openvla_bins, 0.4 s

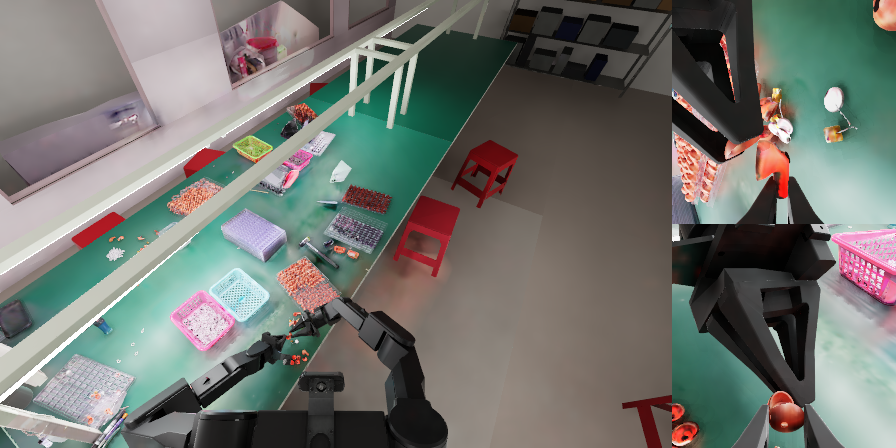R -165 421 1163, -89 46 -6, -41 -73 54, 17. L -203 439 1170, 49 -14 86, -13 96 24, 5. Camera 1215, 1 -66 -75

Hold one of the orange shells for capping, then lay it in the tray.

145 122 128 125 136 121 33 126 127 125 130 123 137 0
